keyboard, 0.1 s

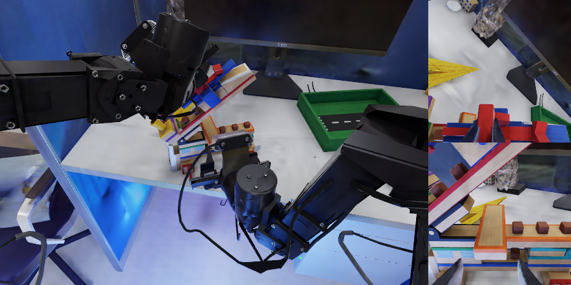R 23 427 405, -30 9 95, 95 0 30, 48. L -50 270 448, 5 39 92, 75 -62 23, 12. Camera 536, 2 71 71, 100 -3 0

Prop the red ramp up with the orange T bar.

R> x1 L> a3 s1 l1 x12
